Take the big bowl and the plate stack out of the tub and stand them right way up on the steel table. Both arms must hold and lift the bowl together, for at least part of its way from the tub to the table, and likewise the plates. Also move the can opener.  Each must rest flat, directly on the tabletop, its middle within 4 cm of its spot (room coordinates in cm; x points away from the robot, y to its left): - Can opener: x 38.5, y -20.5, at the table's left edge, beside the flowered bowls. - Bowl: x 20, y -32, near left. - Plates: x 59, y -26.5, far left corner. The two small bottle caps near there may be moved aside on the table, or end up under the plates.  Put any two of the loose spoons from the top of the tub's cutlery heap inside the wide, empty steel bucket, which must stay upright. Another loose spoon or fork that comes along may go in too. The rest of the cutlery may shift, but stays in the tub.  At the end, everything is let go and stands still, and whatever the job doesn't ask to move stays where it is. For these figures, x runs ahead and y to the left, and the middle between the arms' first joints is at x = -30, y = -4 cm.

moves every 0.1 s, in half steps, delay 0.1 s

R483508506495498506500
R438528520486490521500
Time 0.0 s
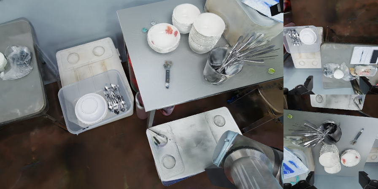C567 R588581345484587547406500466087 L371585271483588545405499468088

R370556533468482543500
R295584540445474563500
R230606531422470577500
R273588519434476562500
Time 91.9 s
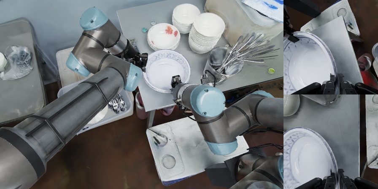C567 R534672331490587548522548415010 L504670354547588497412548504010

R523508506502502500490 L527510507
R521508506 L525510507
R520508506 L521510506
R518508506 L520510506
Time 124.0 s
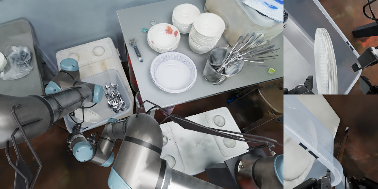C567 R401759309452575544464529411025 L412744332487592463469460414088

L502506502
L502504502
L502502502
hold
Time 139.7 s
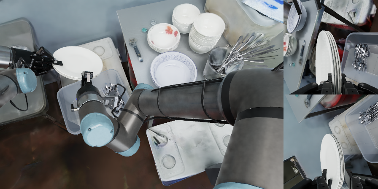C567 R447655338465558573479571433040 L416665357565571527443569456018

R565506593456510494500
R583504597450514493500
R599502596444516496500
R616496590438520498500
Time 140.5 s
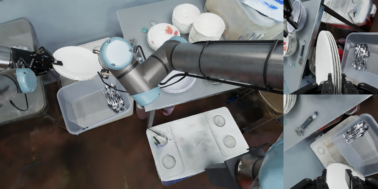C567 R471655358476587542469534411040 L416665357565571527443569456018

R664444512420540518500
R661428494419544522500
R657414480419548526500
R648400467421552528500
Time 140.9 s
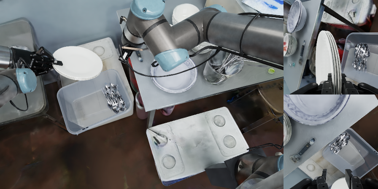C567 R490649360474595515453501412040 L416665357565571527443569456018

R635388457422554532500
R621378452426554535500
R607372450430556535500
R595370451436554536500
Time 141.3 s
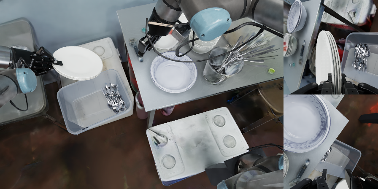C567 R507636354462592491437467429040 L416665357565571527443569456018

R581370454440554534500
R568374459446550535500
R558380464453546531500
R547392471459542530500
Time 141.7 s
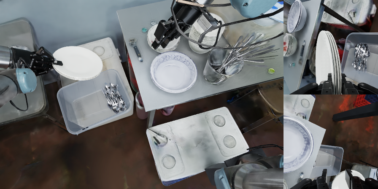C567 R516621349446582479431443455040 L416665357565571527443569456018

R538406478465536525500
R530424483474530520500
R519444490482522514500
R513462493489514509500
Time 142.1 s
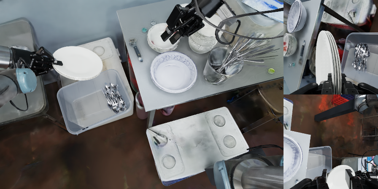C567 R521610346436573477432432473040 L416665357565571527443569456018

R506478497493508505500
R504488500498504504500
R502492502
R502496502
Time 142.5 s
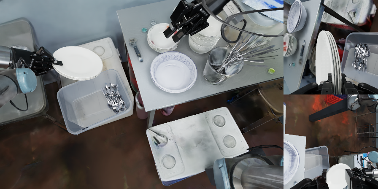C567 R522608345433571477433430477040 L416665357565571527443569456018

R502496502
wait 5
L507504515502500500490
L520510558506496503490
L546518621512490505490
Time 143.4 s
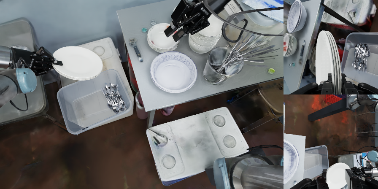C567 R522607346433571478433429477040 L416665358565571527443569456018

L581528693520482506490
L621536753528474505490
L605530712524478502490
L641534735530474497490
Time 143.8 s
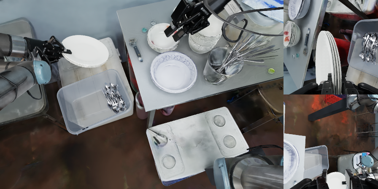C567 R522607346433571478433429477040 L426668382561570538445571457018

L610524670522480496490
L648528692529476489490
L685528699534470481490
L657524660528476483490
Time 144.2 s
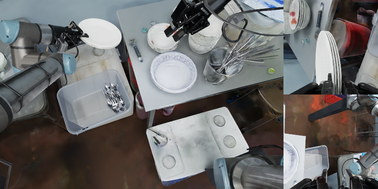C567 R522607346433571478433429477040 L442671405558563551450577460018

L685522655533474473490
L696520634533474467490
L704518615534474461490
L690516587530478459490
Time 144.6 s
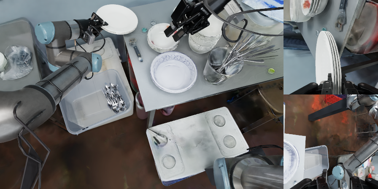C567 R522607346433571478433429477040 L464674424558549565464587467018

L651512557524484464490
L601508532517490476490
L559504516510494485490
L529502507505496492490
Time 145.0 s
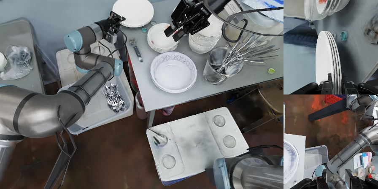C567 R522607346433571478433429477040 L481675431559535573478594473018

L514502503
L506502503
hold
hold
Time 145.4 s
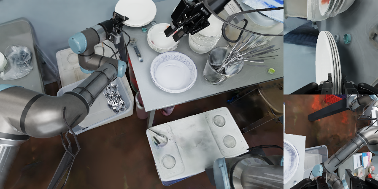C567 R522607346433571478433429477040 L483675431559533574480594474018

hold
L500506500
L500514500
L500518500
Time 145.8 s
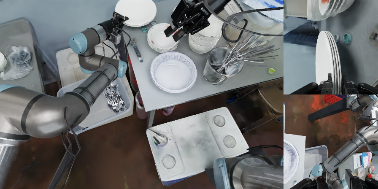C567 R522607346433571478433429477040 L483676431559533574480594474018

L500520500
L500520500
L498520500
L498518498
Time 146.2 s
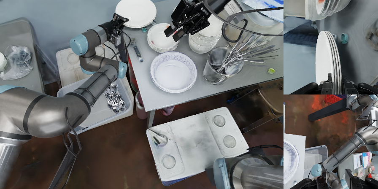C567 R522607346433571478433429477040 L483678431559533574480594474018

L498518498
L498516498
L500514500
L500512500
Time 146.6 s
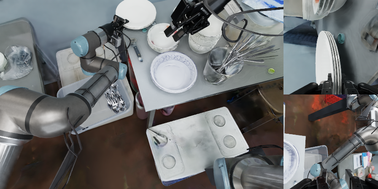C567 R522607346433571478433429477040 L483680431559533574480594474018

L500510500
L500510500
L500510500
L498508500
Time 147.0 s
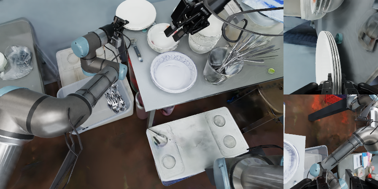C567 R522607346433571478433429477040 L483682431559533574480594474018

L498508500
L498508500
L498506500
L498506500
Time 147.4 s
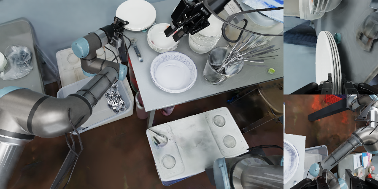C567 R522607346433571478433429477040 L483683431559533574480594474018

L498506500
L498506500
L498508500
L498508500
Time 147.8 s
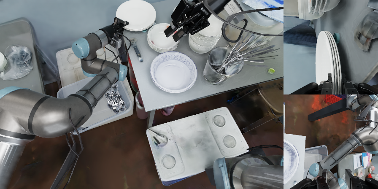C567 R522607346433571478433429477040 L483684431559533574480594474018

L498506500
hold
hold
hold
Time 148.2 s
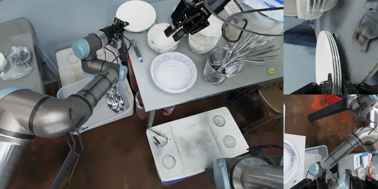C567 R522607346433571478433429477040 L483684431559533574480594474018

hold
L498500498500500500514
L498500498500500500511
L491496489500500500511
L484492480500500500511
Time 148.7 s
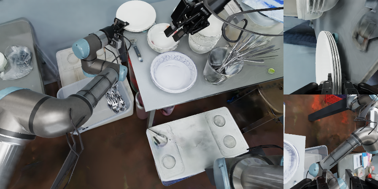C567 R522607346433571478433429477040 L483684431559533574480595474021

L479490474500500500508
L473496467
L471490465
L471488465
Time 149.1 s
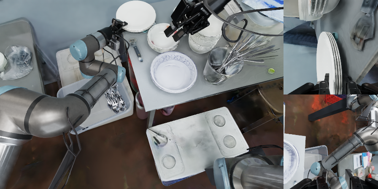C567 R522607346433571478433429477040 L480683428559532574480595475029

L473488465
L475488467
L479490472
L473464465
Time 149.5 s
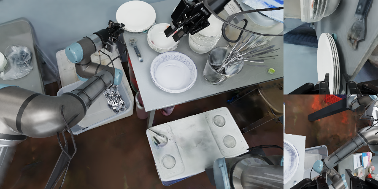C567 R522607346433571478433429477040 L477681424559532574480595475029

L466436454
L472440461
L479452470
L488472483
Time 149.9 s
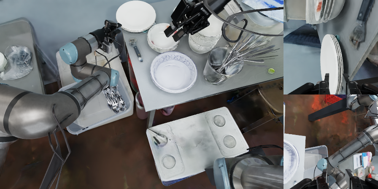C567 R522607346433571478433429477040 L474675419559532574480595475029

L493486491
L498496498
hold
L502506502
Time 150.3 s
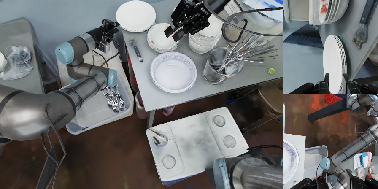C567 R522607346433571478433429477040 L473673418559532574480595475029

L502506504
L502506504
L502522502498500504500
L500566498491502513500
L497628490479504528500
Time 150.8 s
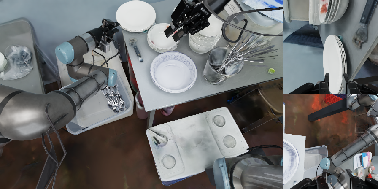C567 R522607346433571478433429477040 L473674418559533574479594474029

L491700473467508545500
L483770448456514562500
L483730450461512552500
L474768419453520564500
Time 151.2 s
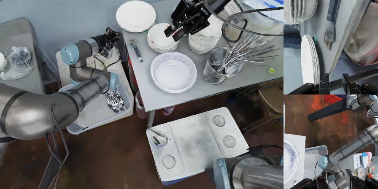C567 R522607346433571478433429477040 L471698415553554566461584463029

L479698434465516547500
L466738400456524558500
L451768362447534565500
L458720381454530554500
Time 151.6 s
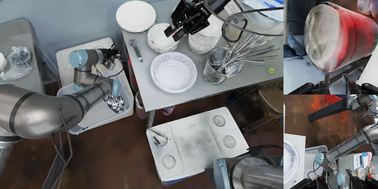C567 R522607346433571478433429477040 L469722408544572553443568455029

L445734348448538557500
L455668383462528540500
L446676358455534544500
L439670345453538544500
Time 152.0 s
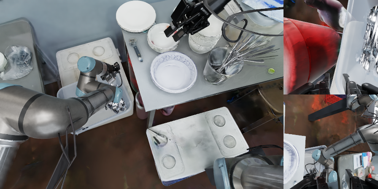C567 R522607346433571478433429477040 L462751390530591530422541453029

L437660343454538542500
L447628364460532534500
L461586404472524523500
L478550440483514512500
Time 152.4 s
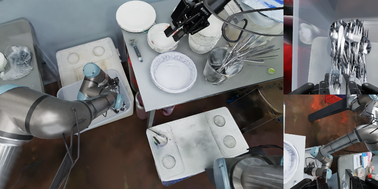C567 R522607346433571478433429477040 L455769374517598510411520460029

L487526465489508507500
L494514481496504504500
L497508488
L499504492
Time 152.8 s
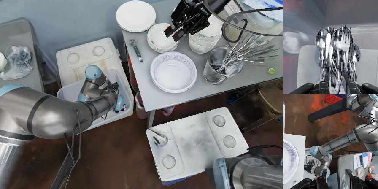C567 R522607346433571478433429477040 L454772370515599505409516462029

L499502494
hold
hold
L502498502
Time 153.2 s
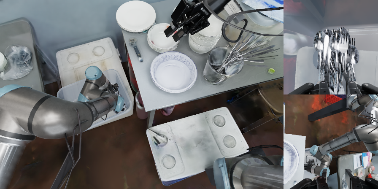C567 R522607346433571478433429477040 L453773369514599505409515462029

L502496504
L502496504
L502496504
L502498504
L502498504
L502498504
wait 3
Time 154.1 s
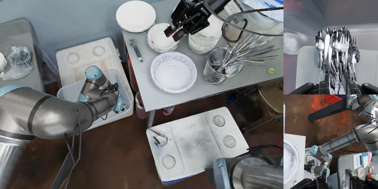C567 R522607346433571478433429477040 L454772370515599505409516462029

hold
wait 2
L503508494498500502484
L505514490498498504484
L507520487498498504484
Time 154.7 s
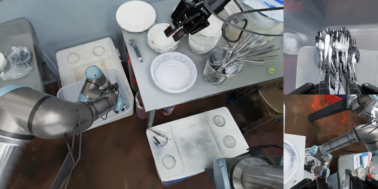C567 R522607346433571478433429477040 L454772369514599505409515462029

L510524485497498506490
L508526485497498506500
L510526485497498506500
L507524487497498506500
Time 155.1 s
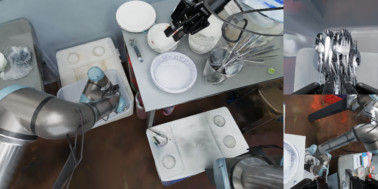C567 R522607346433571478433429477040 L455775368512599504409513461013

L507522487
L507520489
L501518490497500508500
L497516492497500510500
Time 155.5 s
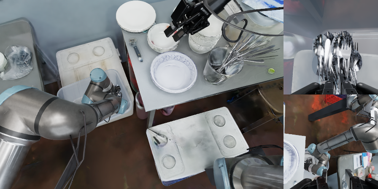C567 R522607346433571478433429477040 L456777366511599503409511461013

L493514493497500512500
L493512493497500512500
L494512495497500512500
L496512496497500510500
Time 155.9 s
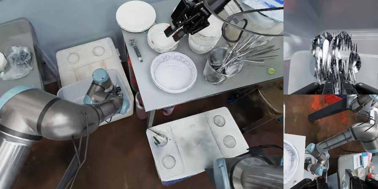C567 R522607346433571478433429477040 L456778366506600502408506461013

L496514498497500510500
L498514498497500510500
L498512498497500510500
L498512498497500508500
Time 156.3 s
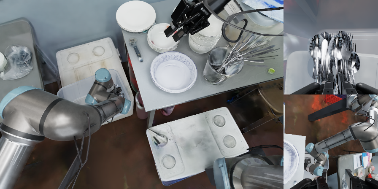C567 R522607346433571478433429477040 L455779366502600501408502460013

L498510498
L498512498
L498512498
L498512498
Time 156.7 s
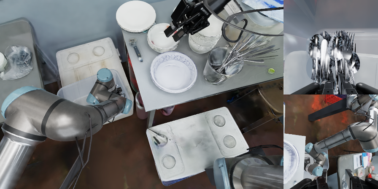C567 R522607346433571478433429477040 L455780366500600500408500460013

L500512498
L500512498
L500512498
L498510498
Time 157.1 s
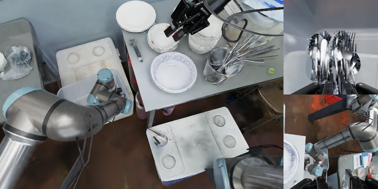C567 R522607346433571478433429477040 L455781366500600500408500460013

L498508498
L498506498
L498504500
hold
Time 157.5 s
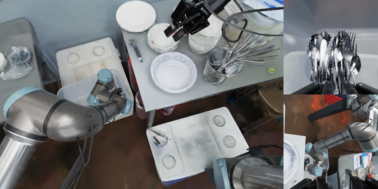C567 R522607346433571478433429477040 L455782365500600500408500460013

hold
hold
L500500500500500500487
L500498500500500500487
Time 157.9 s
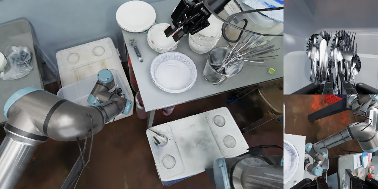C567 R522607346433571478433429477040 L455782366500600500408500460013

L500498500500500500487
hold
L500486500500500500495
L500476500
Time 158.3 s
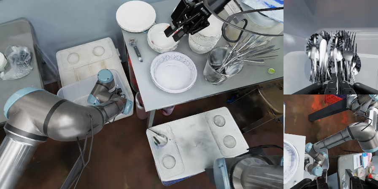C567 R522607346433571478433429477040 L455782366500600500408500460005

L500446500
L500418500
L500428500
L500444500
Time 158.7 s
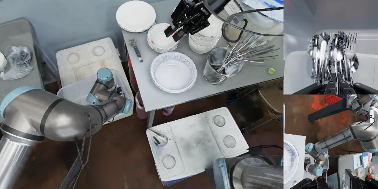C567 R522607346433571478433429477040 L455776366500600500408500460005

L500466500
L500482500
L500490500
L500494500
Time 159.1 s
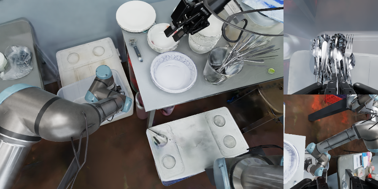C567 R522607346433571478433429477040 L455772365500600500408500460005

hold
hold
hold
hold
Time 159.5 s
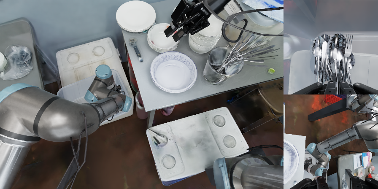C567 R522607346433571478433429477040 L455771365500600500408500460005

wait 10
L501452494
L497404486
L498356480
L496324476
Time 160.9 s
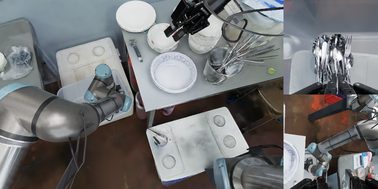C567 R522607346433571478433429477040 L455765365500600500408500460005

L498358480
L496350478
L496344476
L501328472
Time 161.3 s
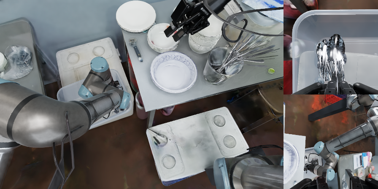C567 R522607346433571478433429477040 L454747362500600500408500460005

L500362476
L505354474500500498496
L513350471501500494496
L523336468503502490496
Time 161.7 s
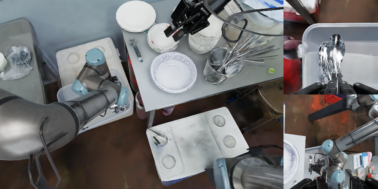C567 R522607346433571478433429477040 L455729360500600500408500460005

L538326464506502484496
L533364471505502486496
L541364468506502484496
L556362465506502479496
